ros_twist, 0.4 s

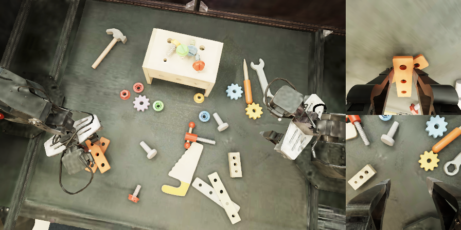R 38 -236 127, 16 38 -91, 91 -42 -1, 55. L -94 238 30, -24 -25 -94, 64 -77 3, 30. Camera -104 -7 695, 21 4 -98, 17 -99 0

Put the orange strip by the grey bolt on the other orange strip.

right_twist: {linear: {x: 0.000, y: 0.000, z: 0.000}, angular: {x: 0.00, y: 0.00, z: 0.00}}
right_gripper: {position: 0.055}
left_twist: {linear: {x: 0.002, y: 0.010, z: -0.017}, angular: {x: 0.07, y: -0.01, z: 0.01}}
left_gripper: {position: 0.000}
